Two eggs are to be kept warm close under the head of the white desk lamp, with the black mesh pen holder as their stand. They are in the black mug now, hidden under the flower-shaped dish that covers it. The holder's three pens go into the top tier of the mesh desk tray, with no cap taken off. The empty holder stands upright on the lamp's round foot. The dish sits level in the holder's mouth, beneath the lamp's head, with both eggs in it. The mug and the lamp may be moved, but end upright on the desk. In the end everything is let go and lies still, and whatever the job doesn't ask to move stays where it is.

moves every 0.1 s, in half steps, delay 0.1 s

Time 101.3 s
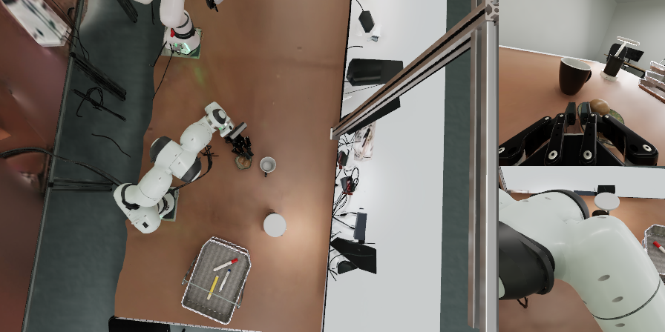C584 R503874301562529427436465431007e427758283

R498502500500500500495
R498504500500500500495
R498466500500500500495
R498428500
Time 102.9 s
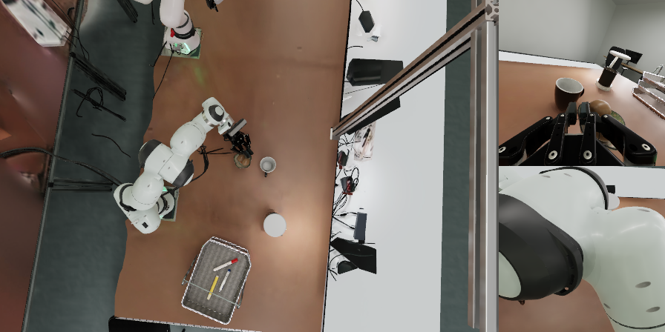C584 R503855301562529427436465431005e422746277

hold
R514494479500508500495
R529488455500516500495
R541486442502520500495
R538488447500518500495
R531488453500516500495
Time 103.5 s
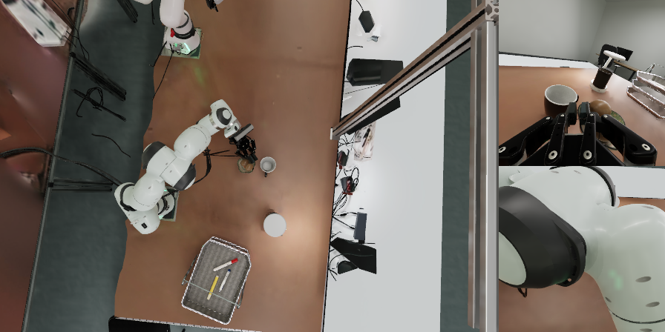C584 R509853292554529421429466439005e425746274

R533488452500518500495
R536488448500518500495
R536490448500518500495
R533490452500518500495
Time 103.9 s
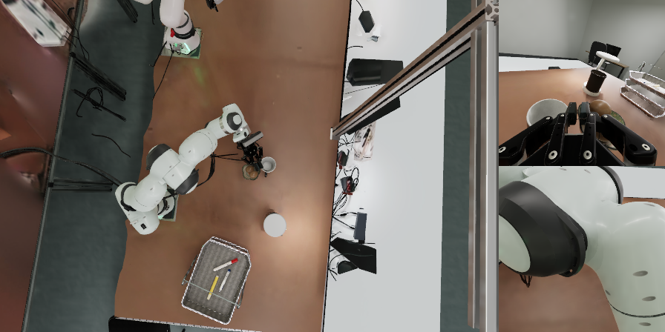C584 R517849280544528415422466448005e428747271

R533488452500518500495
R535486452500518500495
R535488450502518500495
R535488450502518502495
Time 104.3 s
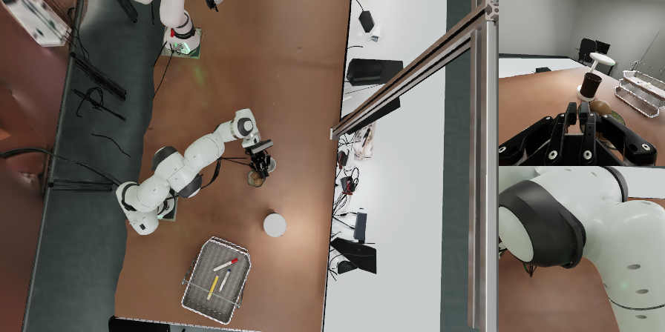C584 R524846269533528410415467459005e432750269

R537488450500518502495
R537488451500518500495
R535490454500518500495
R535488452500518500495
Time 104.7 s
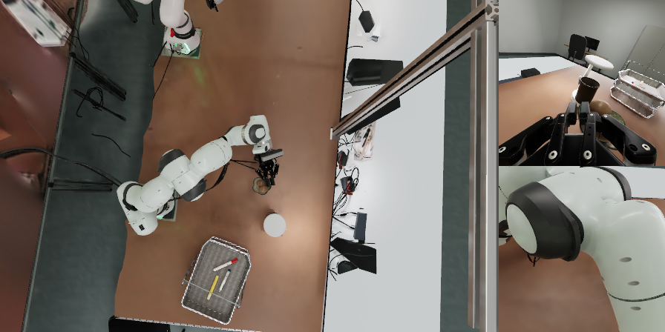C584 R531843258520529407411467470005e436753266

R537488451500518500495
R521494475500510500495
R518496480500508500495
R516492478500510500495
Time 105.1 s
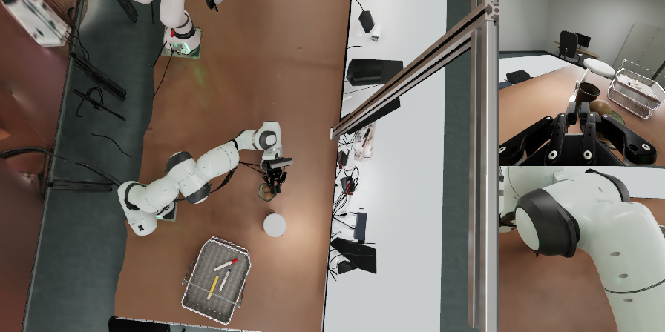C584 R537841249511529405408467479005e440759264

R524490466500512500495
R519498482500506500495
R509498492500504500495
R507496494500506500495
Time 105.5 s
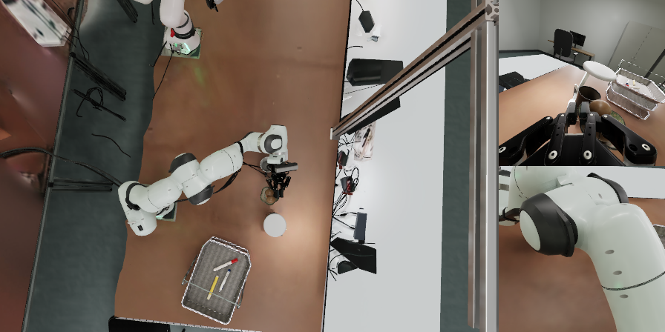C584 R541840244505529404407467485005e443763263

R513494483500506500495
R513500485500504500495
R509500492500504498495
R509496494
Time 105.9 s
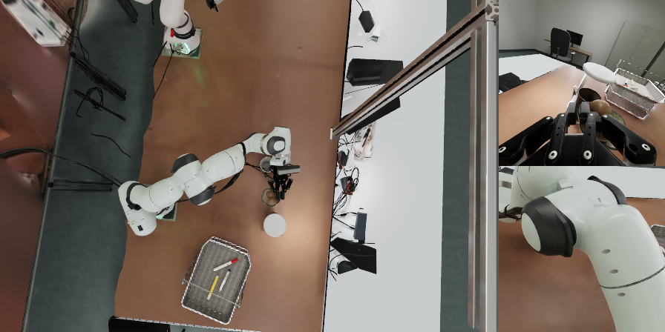C584 R542839241502529404406467488005e444765263

R509496492500504500495
R508498490
R505500497
hold
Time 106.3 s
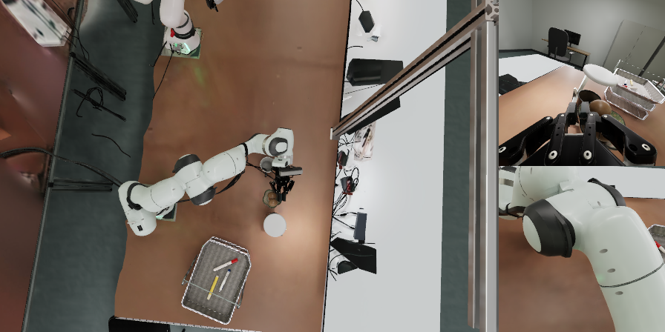C584 R544838239500529404406467490005e445767263

R501502504
hold
hold
hold
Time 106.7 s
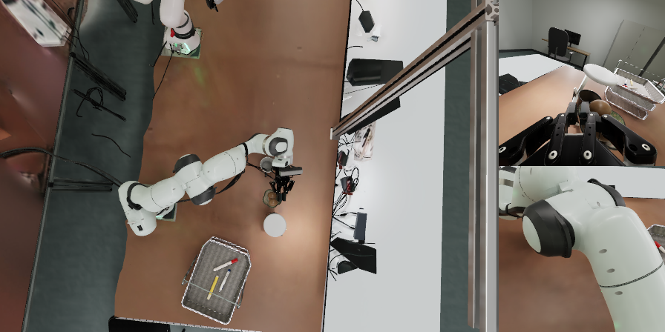C584 R544839239500529404406467490005e445768263

hold
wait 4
R501500477
R503500456
R504500440500502500495
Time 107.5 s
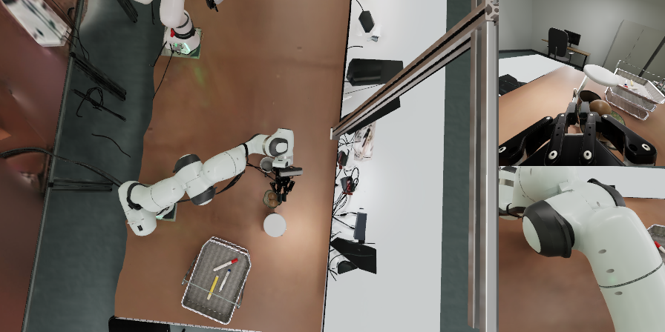C584 R544839237500529404406467490005e445767262

R504498442
R504498450
R502500451498498498495
R503498446
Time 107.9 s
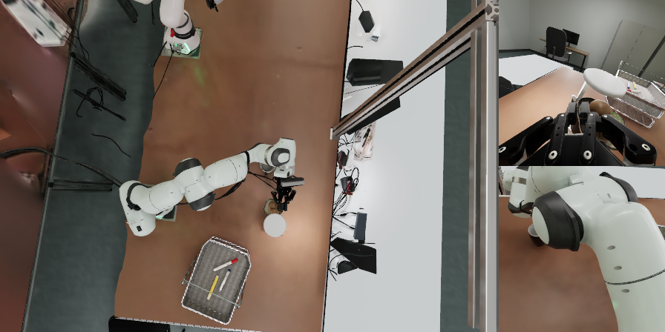C584 R545839225498529404406467492005e445764257

R504500448
R502500469
R501502475496498501495
R499502478
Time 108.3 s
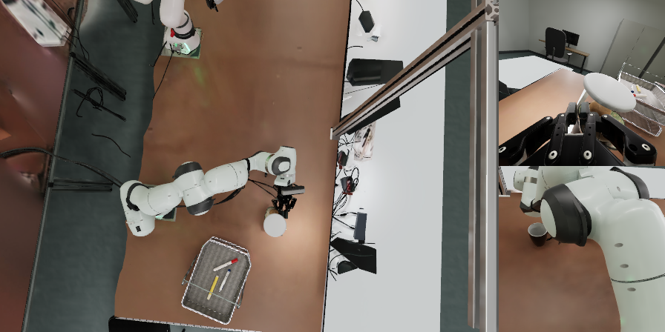C584 R546839216499528404406467492005e445761254

R499504478
R503506483
R501506487502500500495
R500508488
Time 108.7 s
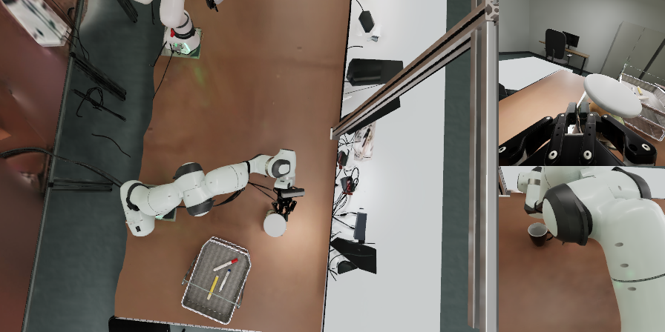C584 R546840212499527404406467492005e446761253

R502510489504500501495
R500512492505500505495
R498512492506500507495
R501506494
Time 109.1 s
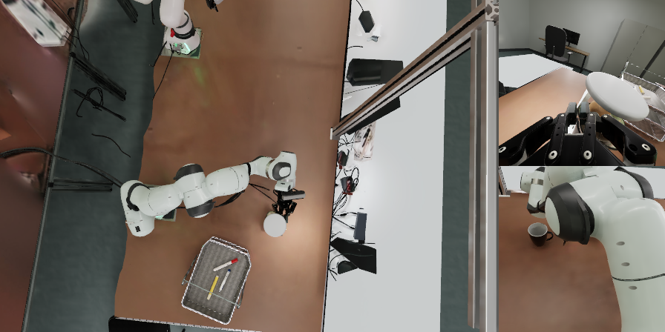C584 R546842210498529404407465491005e446761252

R502506498504498501495
R500508498
R497506496
R497502496
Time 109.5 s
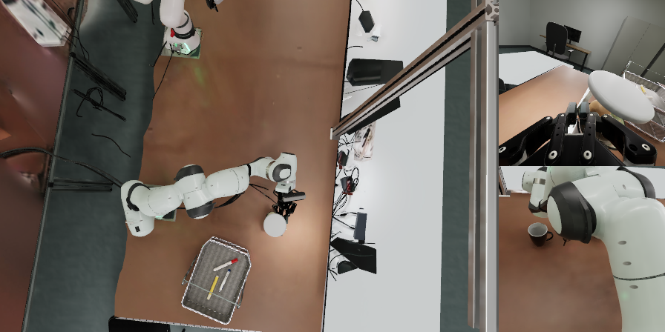C584 R547843209499531405407465490005e446761251

hold
hold
hold
R500500500502500500514
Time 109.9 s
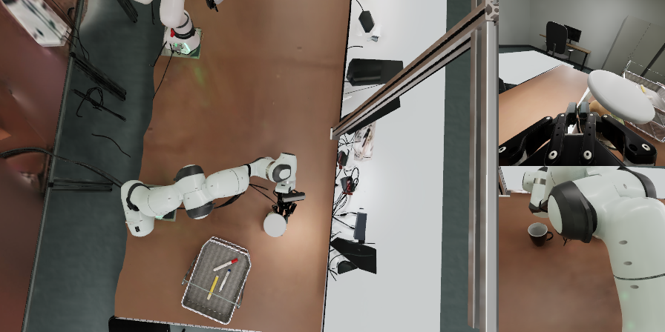C584 R546843209499531405407465490005e446760250

R500502500502500500511
R500502500500500500510
R500504500
R501496514
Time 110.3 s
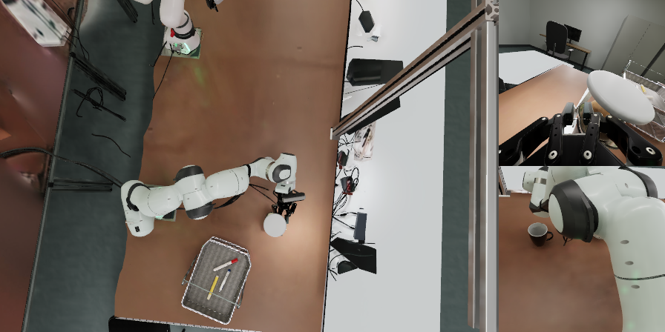C584 R546843209499532405407465490016e446760250

R501488526
R499486535
R498490531
R501490536
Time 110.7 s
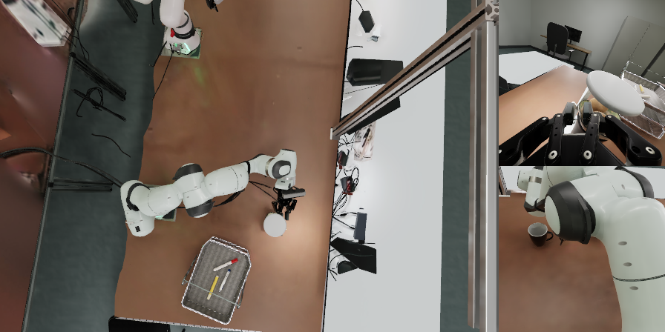C584 R546841214499531405407465489015e446760252

R502486547
R500482557
R500482557
R500492531
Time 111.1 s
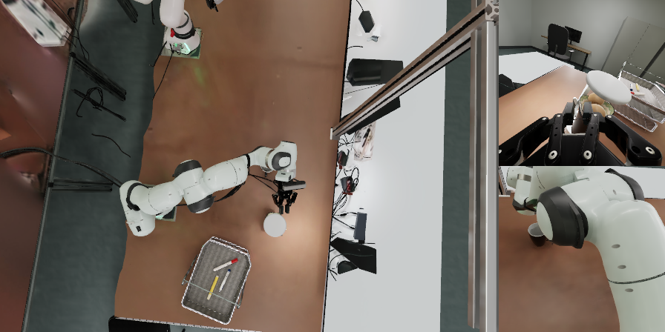C584 R547838224499531405407465489015e445762256

R501494526
R502492528
R500488539
R497494525
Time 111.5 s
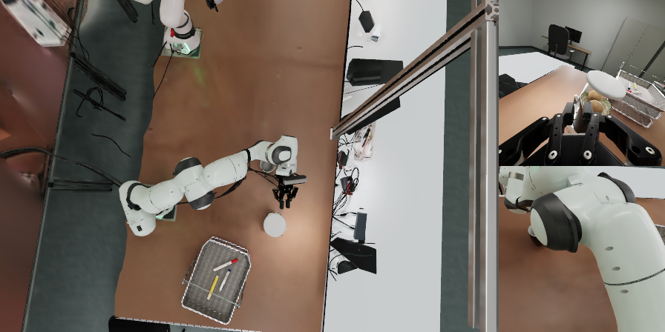C584 R547836231499531405407465489015e445765259

R501498514
R502498512
R500494520
R498496519
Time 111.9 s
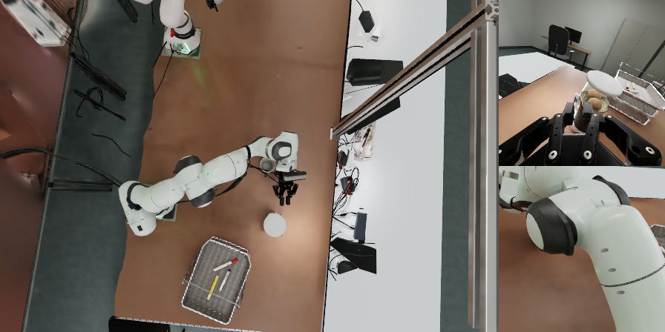C584 R547835235499531405407465489015e445767261

R499498515
R500498512
R499496515
R499498513
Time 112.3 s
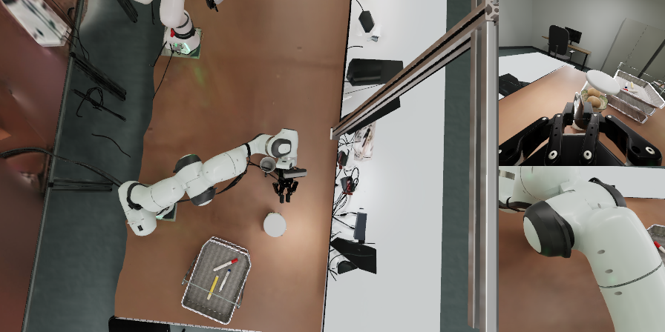C584 R547834238499531405407465489015e445768263

R499500506
hold
hold
hold
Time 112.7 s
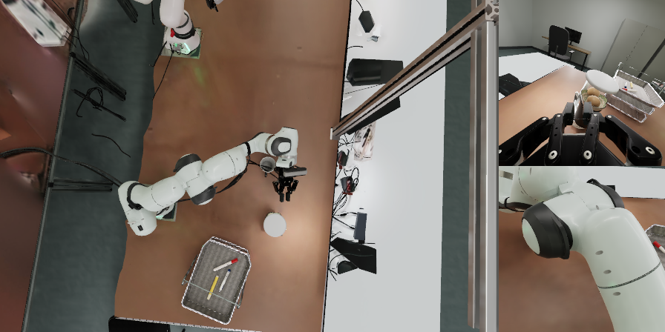C584 R547833239499531405407465490015e445769263

hold
hold
hold
hold
hold
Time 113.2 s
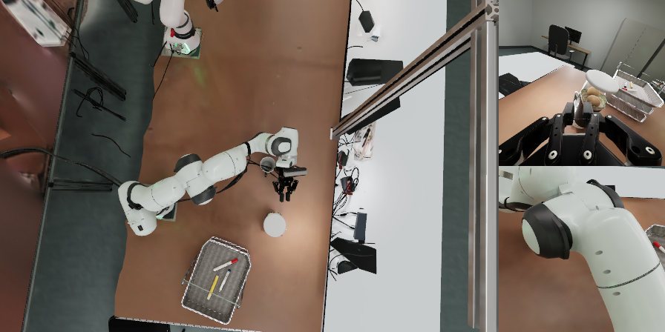C584 R547833239499531405407465490015e445769263

hold
hold
hold
hold
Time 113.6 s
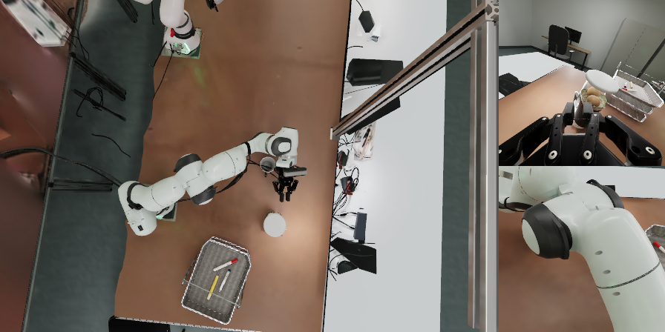C584 R547833239499531405407465490015e445769263

hold
hold
hold
hold
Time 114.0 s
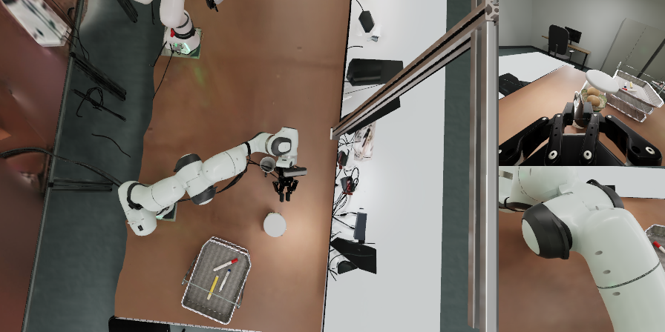C584 R547833239499531405407465490015e445769263

done
